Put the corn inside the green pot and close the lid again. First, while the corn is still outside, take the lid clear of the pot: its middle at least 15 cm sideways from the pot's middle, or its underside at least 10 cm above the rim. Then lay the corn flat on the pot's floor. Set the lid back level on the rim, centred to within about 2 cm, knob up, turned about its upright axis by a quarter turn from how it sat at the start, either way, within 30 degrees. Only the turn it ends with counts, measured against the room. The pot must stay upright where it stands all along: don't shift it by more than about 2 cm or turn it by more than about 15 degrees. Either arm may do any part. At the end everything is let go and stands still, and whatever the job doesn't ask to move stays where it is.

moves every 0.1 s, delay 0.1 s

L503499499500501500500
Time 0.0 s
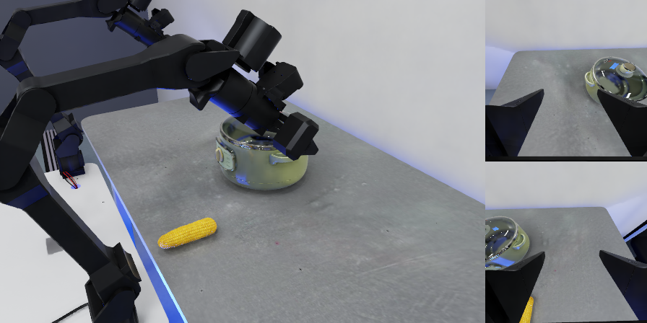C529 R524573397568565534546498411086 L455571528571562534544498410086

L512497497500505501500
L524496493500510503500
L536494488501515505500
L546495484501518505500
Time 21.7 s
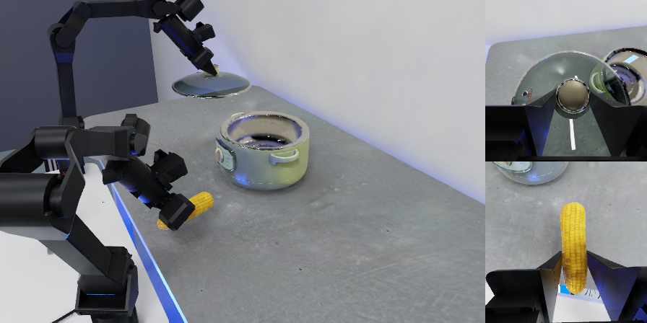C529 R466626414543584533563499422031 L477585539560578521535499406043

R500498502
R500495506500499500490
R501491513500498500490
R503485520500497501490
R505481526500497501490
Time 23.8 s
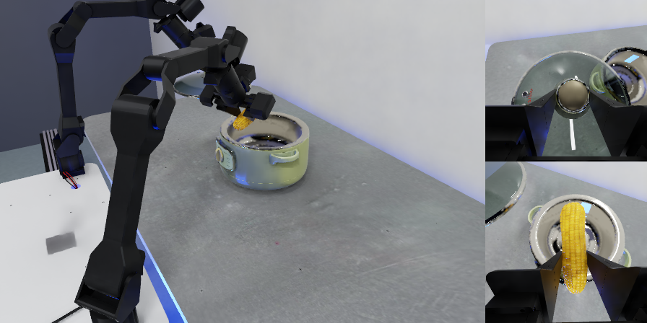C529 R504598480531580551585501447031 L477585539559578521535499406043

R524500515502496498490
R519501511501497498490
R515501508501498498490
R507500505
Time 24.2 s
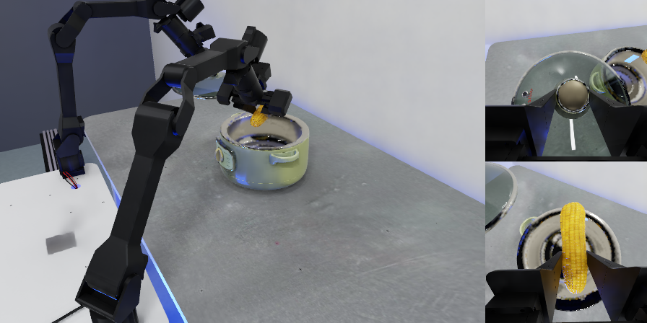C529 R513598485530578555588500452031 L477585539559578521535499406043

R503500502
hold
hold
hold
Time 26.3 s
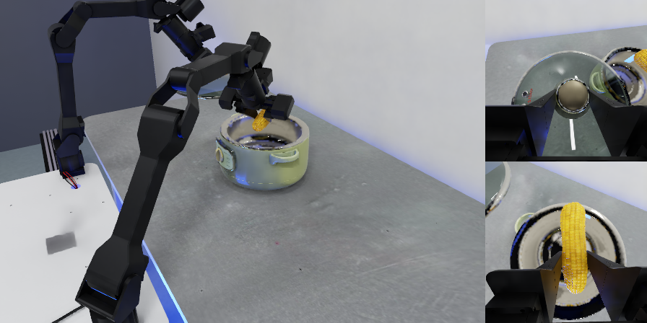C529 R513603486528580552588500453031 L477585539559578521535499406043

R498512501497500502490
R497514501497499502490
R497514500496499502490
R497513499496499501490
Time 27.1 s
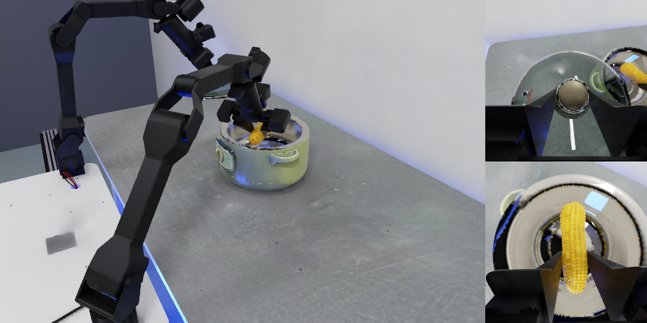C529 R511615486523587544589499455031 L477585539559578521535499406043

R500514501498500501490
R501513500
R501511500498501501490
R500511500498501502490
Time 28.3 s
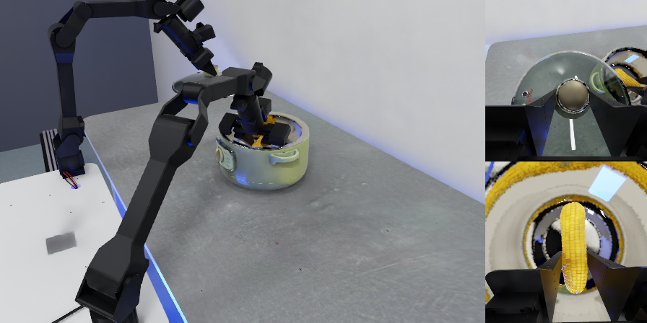C529 R511624486520590539589500454049 L477585539559578521535499406043

hold
hold
hold
R499493500501499499528
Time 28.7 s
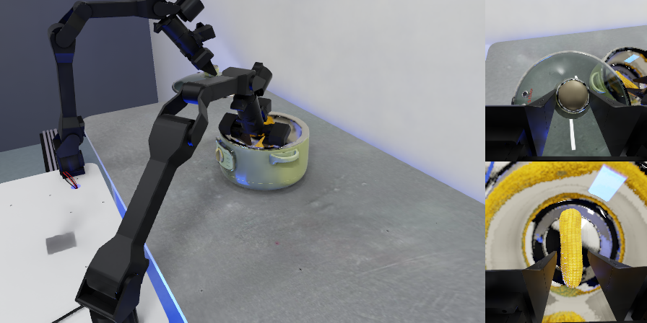C529 R511623486521589540589500454049 L477585539559578521535499406043

R500488499501500499528
R500486498501500499515
R500484498502500499500
R500486498
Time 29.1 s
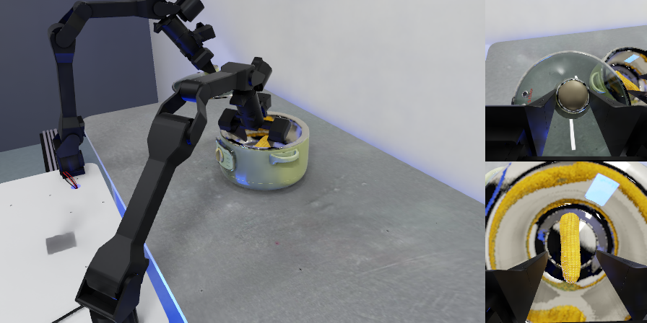C529 R511619485521589541589500454077 L477585539559578521535499406043

R500485499502500499500
R500491499
hold
hold
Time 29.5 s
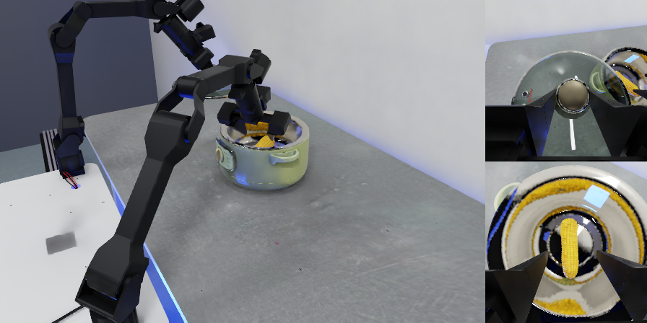C529 R511615485522588543589499454077 L477585539559578521535499406043

hold
hold
R503496497501501500500
R509486488502503499500
R519473474504506498500
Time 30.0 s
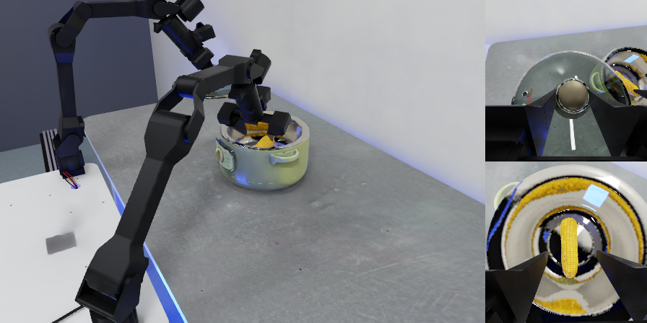C529 R512613483523587543588500453077 L477585539559578521535499406043

R525463461505508497500
R529457449506510496500
R526455440507512496500
R522455434507512495500
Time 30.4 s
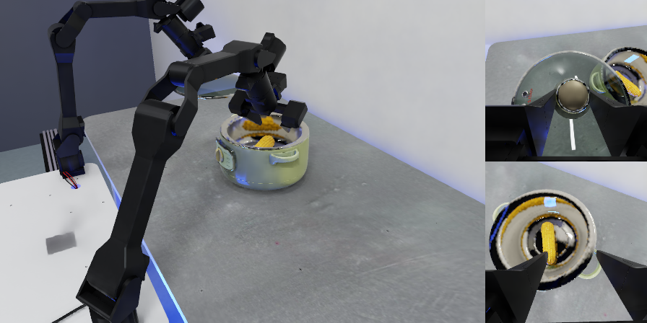C529 R523596464534582546581500442077 L477585539559578521535499406043

R517460431507513495500
R511466432506512494500
R506473438506511495500
R501480448505509496500
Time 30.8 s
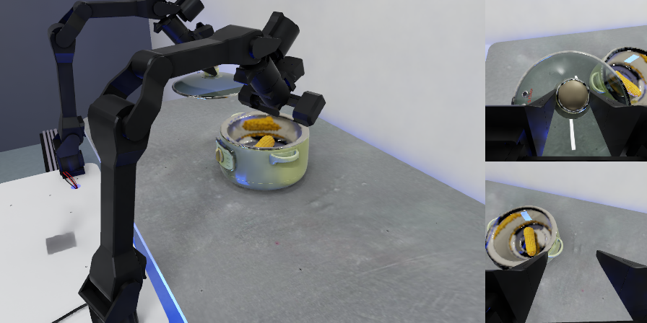C529 R527583441546575547572499430077 L477585539559578521535499406043

R499486460504507496500
R498493476502504498500
R499498491
hold
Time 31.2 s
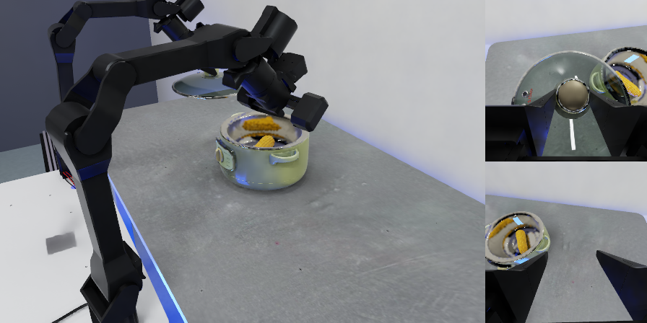C529 R527577427553571546565500424077 L477585539559578521535499406043

hold
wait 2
L505500497
L519500488499499501490
L538500473499498501490
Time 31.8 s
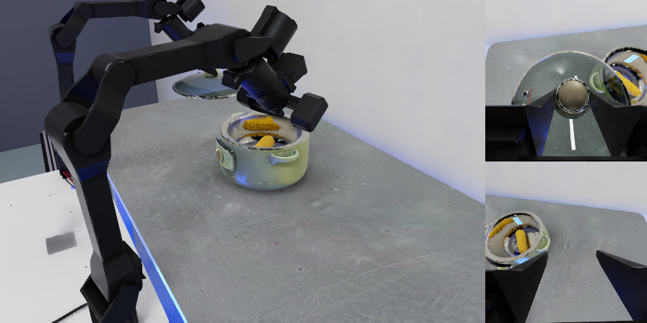C529 R527577427553571546565500424077 L480585537559578521534499406043

L553501458499496501490
L559504444499496501490
L558506432499496500490
L551508426500496499490
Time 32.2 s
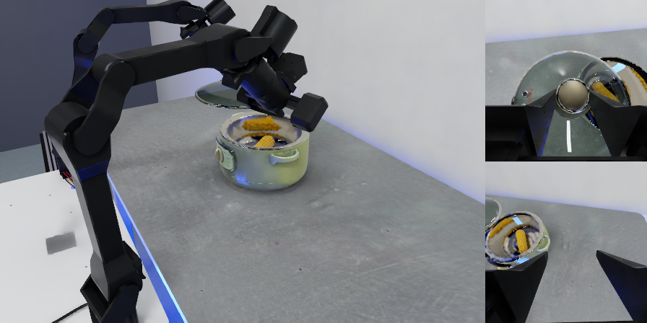C529 R527577427553571546565500424077 L499587519557579522538499408043

L541509428501496498490
L528509440501497497490
L516505461
L506501485
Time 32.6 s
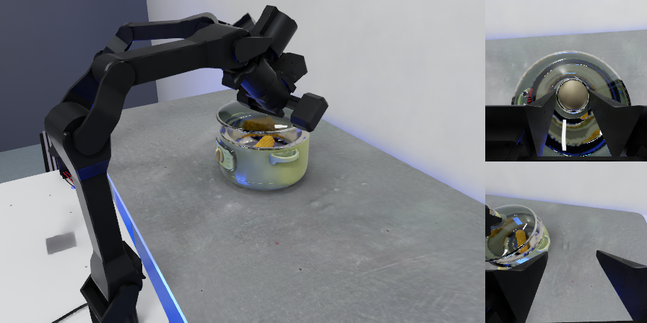C529 R527577427553571546565500424077 L514591492557578525541499409043

L501499499
L500498502
hold
hold
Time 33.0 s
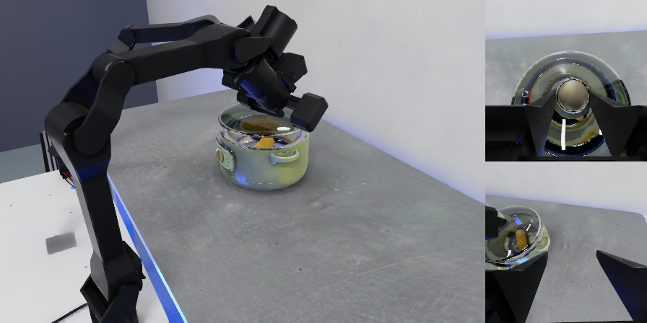C529 R527577427553571546565500424077 L515591490558578526542499409043

hold
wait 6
L499505500500495500490
L499509501500490500490
L499513502499487500490
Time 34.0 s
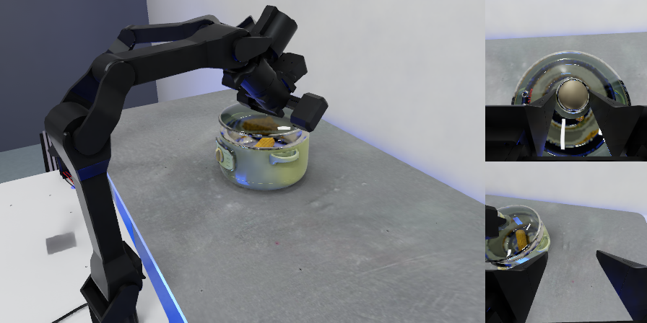C529 R527577427553571546565500424077 L514592490556577530548499412043

L498512502499487500490
L499509502499492500490
L500508501
L501507501
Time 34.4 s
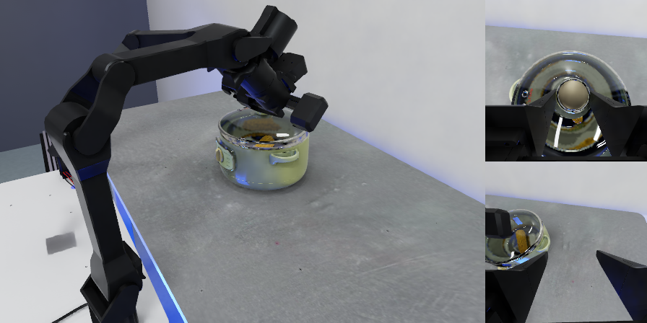C529 R527577427553571546565500424077 L514597491552578536558499418043

L502507502
L503505501
L503506501
L502505501
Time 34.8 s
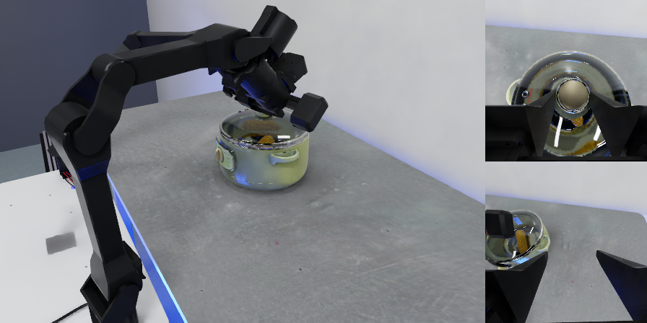C529 R527577427553571546565500424077 L515598491552577536558498419043

L500502500
L500501500500500500517
L500502500500500500517
L500502500500501500517
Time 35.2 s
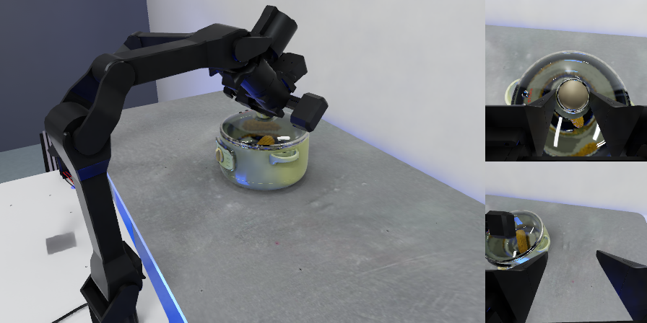C529 R527577427553571546565500424077 L515598491553577536558498418058

L500502501
L500503500
L500502500
hold
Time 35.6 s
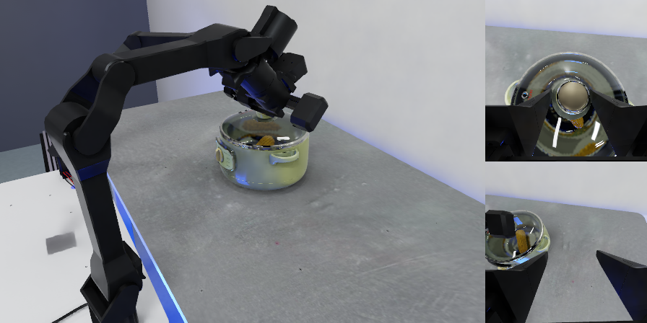C529 R527577427553571546565500424077 L515599492553577536557498418060

hold
L498495498501501499526
L495490496501502499526
L495488496501502499514
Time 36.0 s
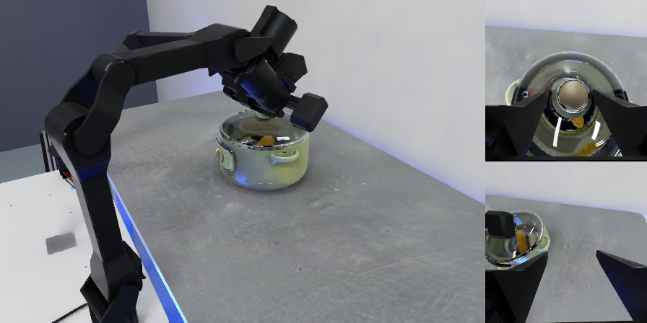C529 R527577427553571546565500424077 L515598491553577535557498418080

L495488497501502499500
L495488497501502499500
L496489497
L496488497501502499500
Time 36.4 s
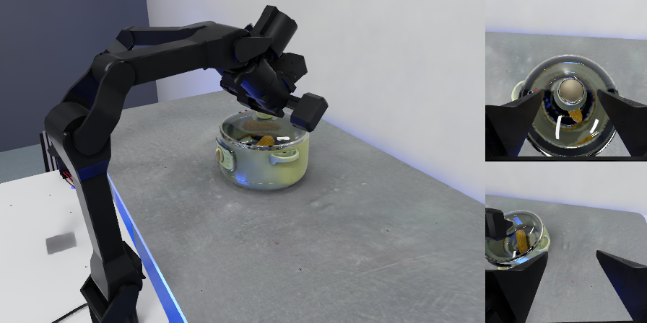C529 R527577427553571546565500424077 L513592490556575535554499416086

L496487497501503499500
L496489497501503499500
L496488497500502499500
L496488497500503499500
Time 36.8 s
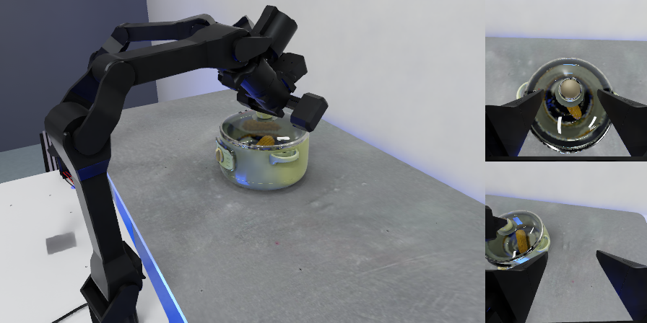C529 R527577427553571546565500424077 L511588489558574534552499414086

L496488497
L498494499
hold
hold
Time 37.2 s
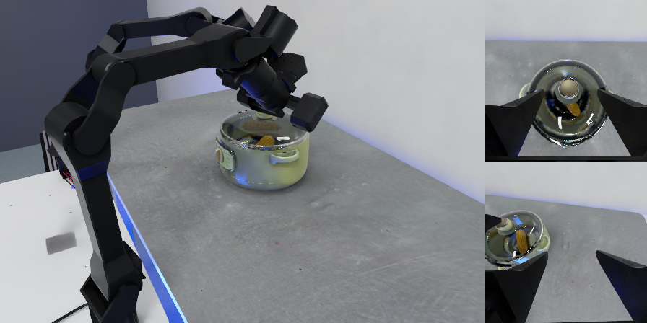C529 R527577427553571546565500424077 L510585488559574532549499413086

hold
hold
hold
hold
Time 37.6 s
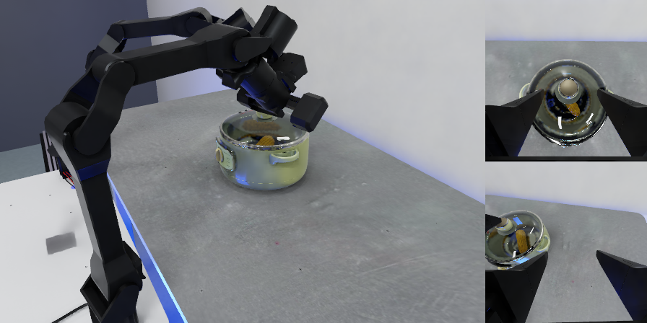C529 R527577427553571546565500424077 L510585488559574532549499413086

hold
hold
hold
hold
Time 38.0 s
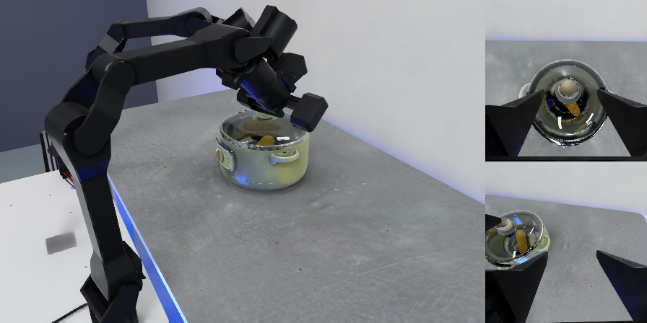C529 R527577427553571546565500424077 L510585488559574532549499413086

hold
hold
hold
hold
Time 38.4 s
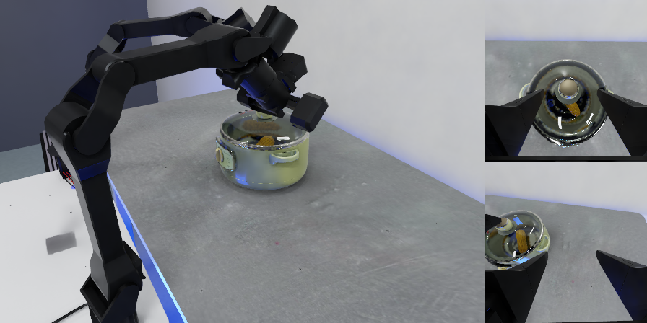C529 R527577427553571546565500424077 L510585488559574532549499413086

done
